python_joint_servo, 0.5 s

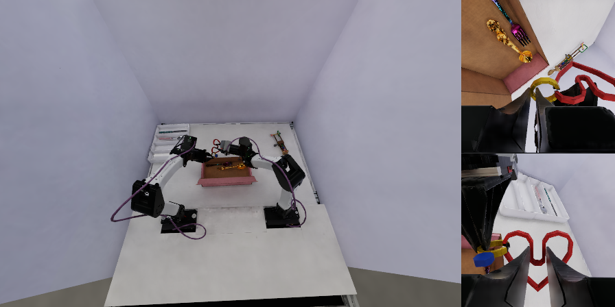R joints 37 105 59 43 -36 -32, 366 76 212, 29 96 -4, 83 -23 51, 20. L joints -19 81 60 -35 17 -92, 313 113 174, 42 -45 -79, 80 -23 56, 6. Camera -167 16 957, 54 -3 -84, -3 -100 1
right.servo_j([0.640, 1.836, 1.029, 0.753, -0.631, -0.560])
right.gripper.move(0.020)
left.servo_j([-0.330, 1.414, 1.049, -0.607, 0.304, -1.603])
left.gripper.move(0.006)

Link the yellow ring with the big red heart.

right.gripper.move(0.000)
left.servo_j([-0.329, 1.414, 1.050, -0.575, 0.304, -1.603])
left.gripper.move(0.000)
